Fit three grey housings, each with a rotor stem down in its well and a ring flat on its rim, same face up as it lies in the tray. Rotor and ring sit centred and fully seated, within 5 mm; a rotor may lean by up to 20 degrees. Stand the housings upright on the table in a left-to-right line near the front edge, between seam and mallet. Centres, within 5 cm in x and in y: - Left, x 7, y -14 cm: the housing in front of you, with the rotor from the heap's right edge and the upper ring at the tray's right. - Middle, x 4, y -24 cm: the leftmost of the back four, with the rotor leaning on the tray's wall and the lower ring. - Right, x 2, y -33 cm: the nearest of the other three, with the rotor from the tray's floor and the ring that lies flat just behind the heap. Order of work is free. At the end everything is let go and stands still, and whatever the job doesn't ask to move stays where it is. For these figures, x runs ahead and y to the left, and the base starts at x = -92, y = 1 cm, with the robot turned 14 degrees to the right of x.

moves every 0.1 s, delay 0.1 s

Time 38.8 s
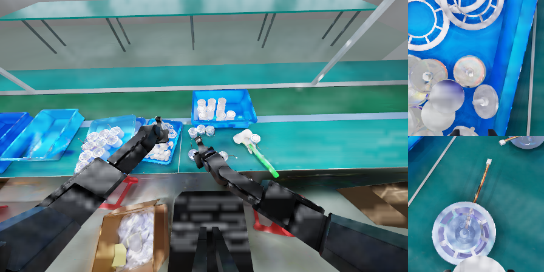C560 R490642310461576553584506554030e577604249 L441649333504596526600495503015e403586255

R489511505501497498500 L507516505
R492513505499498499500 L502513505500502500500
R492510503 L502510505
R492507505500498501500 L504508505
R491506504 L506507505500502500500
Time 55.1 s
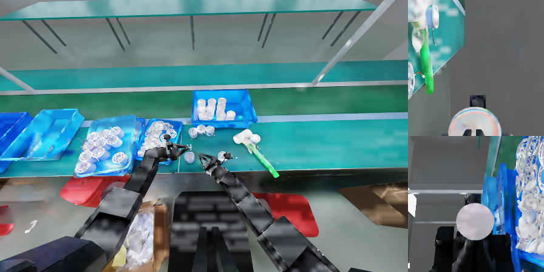C560 R493632303427502569502600500046e574606214 L480632313597501526501400500002e419600231

R498496513500500502500 L505497497
R497496512 L506497496
R497495511 L504498496500501500499
R498496509 L503499495
R500496507 L501500496
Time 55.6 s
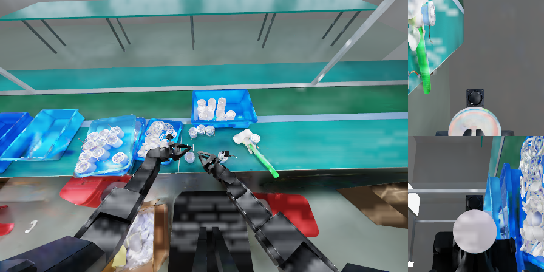C560 R492631305427501568501600499046e573606216 L482631313597501526501400500002e419600232

R500497507 L501500496
R500497507 L501500496
R500497506 L501500496
R500498503 L501499497
L501499498
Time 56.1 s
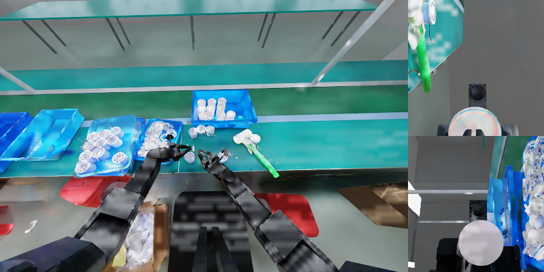C560 R492631307427500568500600500046e573606217 L483631312597501526501400500002e419600231

hold
hold
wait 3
R496500505500498500500
R491500509500497500500
R492500508
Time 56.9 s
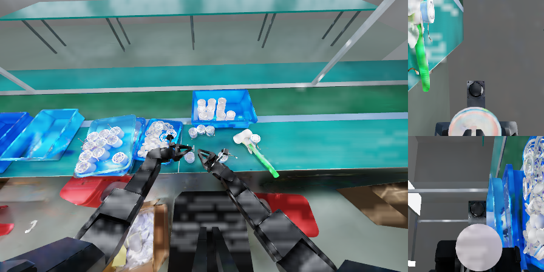C560 R491630308426500568500600500046e572607218 L483631312597500525500400500002e419600231

R492501505500498500500
R493505502499497499500
R493504504
R493501504500498499500
R493502503
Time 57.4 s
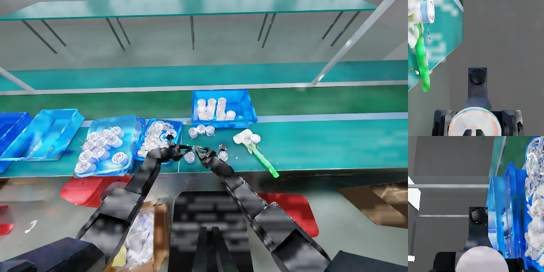C560 R488630312424500565500600500046e571607223 L483631312597500525500400500002e419600231

R495503502
R496503501500498499500
R495503500
R497503500
R497502500
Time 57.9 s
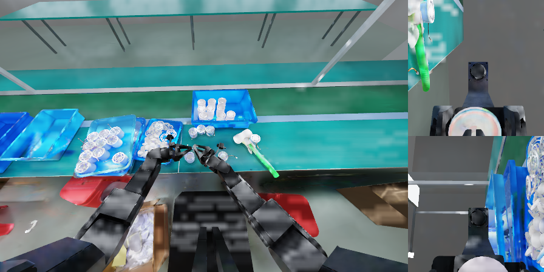C560 R486630313423500564501600500046e570608225 L483631312597500525500400500002e419600231

R498502498
R498502498
R498502498
R498502498
R499502498
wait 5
R500501500500499500479
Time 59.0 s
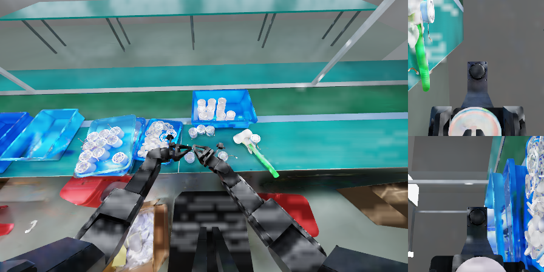C560 R486630313423501564501600500046e569608226 L483631312597500525500400500002e419600231

R500501500500499500479
R501501501500500500490
R501500501500500500495
R500500501500500500495
R500500501500500500496
R501500501500500500505
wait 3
L500500500500500500515
L500500500500500500515
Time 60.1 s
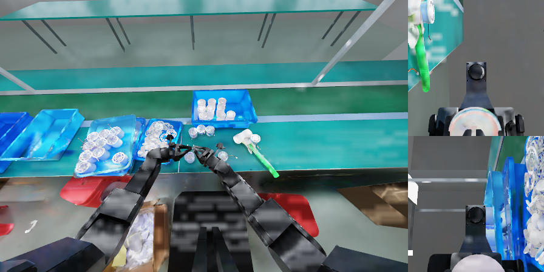C560 R485631313422501563501600500029e569608226 L483631312597500525501400500003e419600231

L500500500500500500511
hold
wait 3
R504501499 L485501502
R509501498 L470502503
R510501498 L464504506
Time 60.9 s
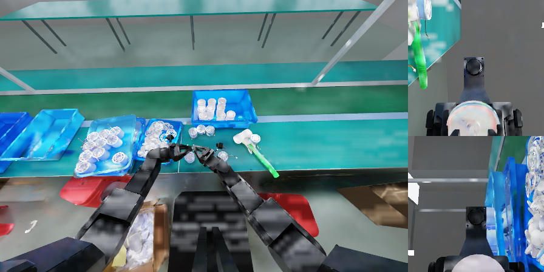C560 R485630313422501563501600500029e570607226 L482630311597499523499400500015e419600231

R517504497501499492500 L468509512504497508505
R520504497503498485500 L480508515509498514505
R522501495506497481500 L489505520512499516508
R521501492505496481500 L491502522513499516506
R518501490504496482500 L493503522512499515508
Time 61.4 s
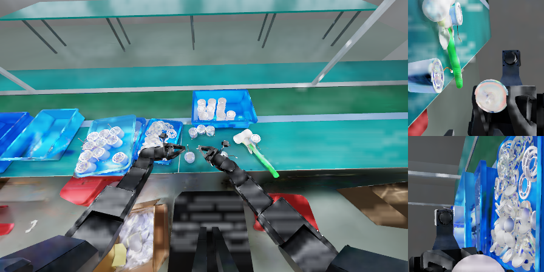C560 R494634314422515561522598503029e578606226 L474635314596514525517402488023e414598233

R517501489505496482500 L494504521512500515506
R516501488505495482500 L495504521512500516508
R517501488504495481500 L495503522513500516506
R517501489504496481500 L496503520513501515508
R516500489504495482500 L497501521513501515506
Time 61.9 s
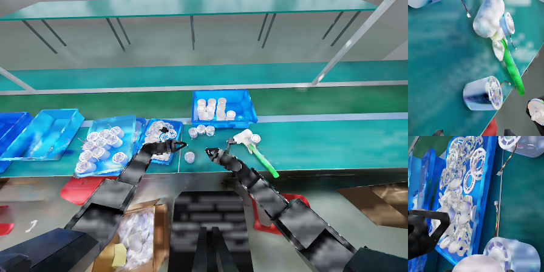C560 R503636311427536559551586510029e587603226 L473640321589534529542414472034e413597237

R515502488504495482500 L497500521513500516508
R517502489504495482500e513495496 L497500520513500515506
R516501490504495482500e511495497 L497500520513501515508
R516501490504496482500 L497500522512501515505
R516503489504495482500 L498499522512500515508
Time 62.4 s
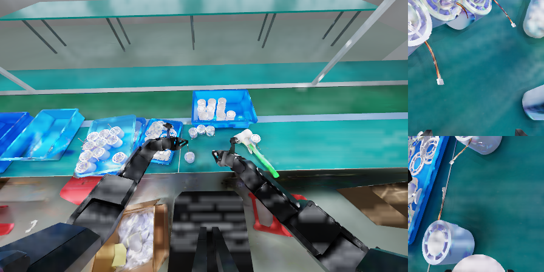C560 R513639309441557557577560520029e594600227 L472644329576553538565440454047e413596241

R517503490504496482500 L499500522513500515506
R517502492504496482500 L502499520513501514508
R515501491504495482500 L502500520513501515506
R517501493504495481500 L502499521513501514508
R516500495504495482500 L505499520512501514506
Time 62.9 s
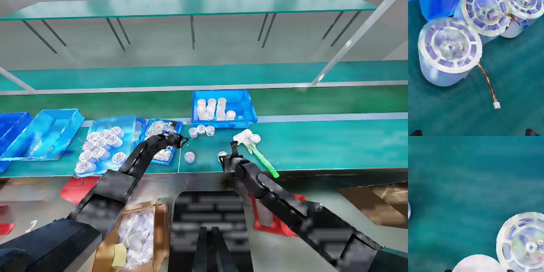C560 R523643304460572557592529528029e599598228 L469648338558564550578473444059e414596245

R513499499505495482500 L507500519512501514508
R512502499505495482500 L512499518513502513506
R504506503503496490500 L513502517508502507500
R501510506501497496500 L514503515
R502511508501498497500 L510505516
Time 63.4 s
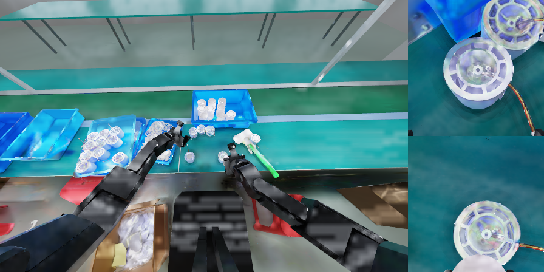C560 R528645304475576560594503535029e601597232 L471650344545565561580501440067e416596249

R501510506 L506508511
R499509503 L505507509499501500500
R499508503499499499500 L506505509
R497507504 L505504511
R496506505500498500500 L506504510
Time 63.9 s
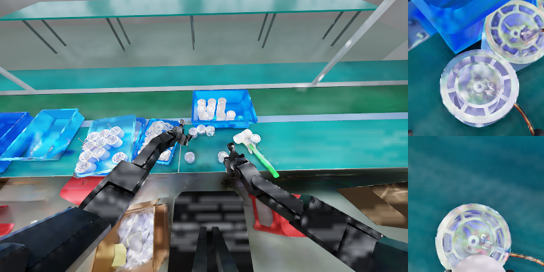C560 R529649306476577559593501536029e601596235 L473653348546565560580500439067e419596254

R495506503 L506504509500501500500
R497504502e495503499 L504502507
R496502501 L503500506
R497500501 L503499505
L503498505
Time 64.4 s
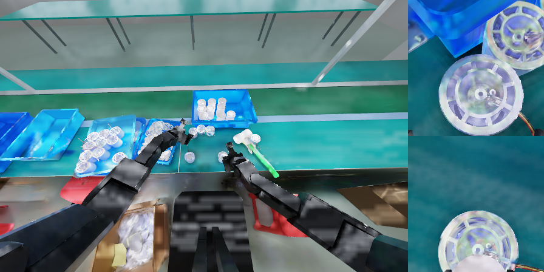C560 R528650307475577559592501538029e600597236 L474655349546565560579499439067e420596256

L503498505
L503498505
L503498504
L502500501
hold
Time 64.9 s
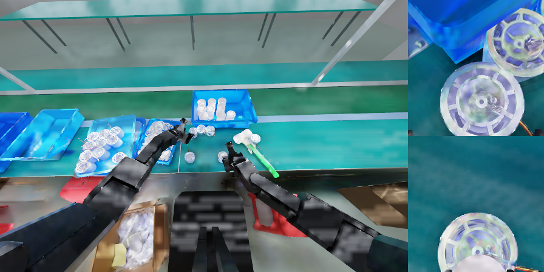C560 R528650308475577559592501538029e600597236 L475654351547565560579500439067e420596257

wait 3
R499505503 L503503503
R497510506500499500500 L507506506500501500500
R497512506500498500500 L508508507
R498510508 L506508507
R499505507 L502506503500501501500
